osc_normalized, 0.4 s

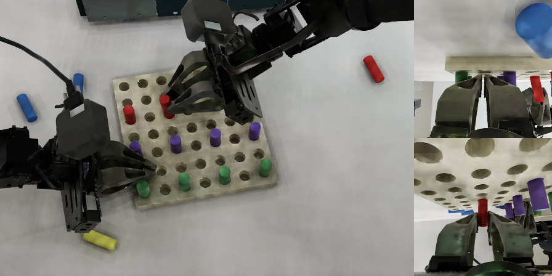R 354 50 44, -21 79 -58, -98 -19 10, 12. L 264 83 28, 16 -81 -56, 98 19 0, 2. Camera -1 5 702, 42 0 -91, 0 -100 0

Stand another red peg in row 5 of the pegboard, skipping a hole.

[0.002, 0.012, -0.012, 0.000, 0.000, 0.000, 1.00, 0.000, 0.000, 0.000, 0.000, 0.000, 0.000, 0.94]
